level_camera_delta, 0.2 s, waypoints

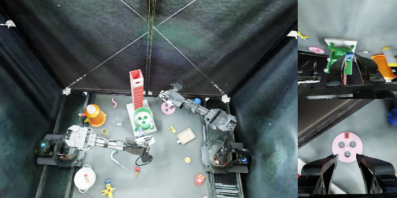R 186 1124 528, 14 96 23, 83 1 -55, 34. L -8 1129 299, -6 85 52, -95 12 -30, 23. Camera 1226, 4 90 44, 100 -4 0

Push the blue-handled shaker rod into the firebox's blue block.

R500500500500500500501 L498500497507501482498
